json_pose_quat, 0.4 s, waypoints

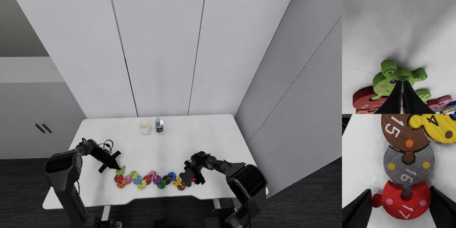R 227 -162 24, -4 5 -100, 83 56 -1, 61. L 303 268 27, -19 -51 -84, 67 -69 27, 0. Camera -81 -15 880, 69 -4 -72, -5 -100 1
{"right": {"position": [0.227, -0.162, 0.024], "rotation": [0.030, -0.468, -0.883, -0.013], "gripper": 0.061}, "left": {"position": [0.303, 0.268, 0.027], "rotation": [0.217, 0.900, 0.330, -0.185], "gripper": 0.000}}

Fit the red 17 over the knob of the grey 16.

{"right": {"position": [0.228, -0.161, 0.019], "rotation": [0.030, -0.469, -0.882, -0.012], "gripper": 0.050}, "left": {"position": [0.301, 0.269, 0.023], "rotation": [0.210, 0.902, 0.329, -0.183]}}
